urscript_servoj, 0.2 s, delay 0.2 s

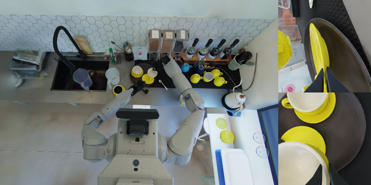R joints -49 -31 56 66 -10 -43 62, 703 -134 126, 7 47 -88, 89 -43 -16, 9. L joints 19 27 -52 -88 -57 5 21, 598 -46 47, 65 -56 -51, -39 33 -86, 4. Camera 34 -22 1393, 32 2 -95, 2 -100 -1
servoj([-0.8550, -0.5476, 0.9719, 1.1440, -0.1679, -0.7486, 1.0769]) # right
rq_move(230) # right
servoj([0.3371, 0.4678, -0.9089, -1.5301, -1.0002, 0.0819, 0.3661]) # left
rq_move(244) # left

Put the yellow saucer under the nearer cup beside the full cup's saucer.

rq_move(255) # right
servoj([0.3224, 0.4762, -0.8970, -1.5508, -1.0058, 0.0755, 0.3194]) # left
rq_move(255) # left
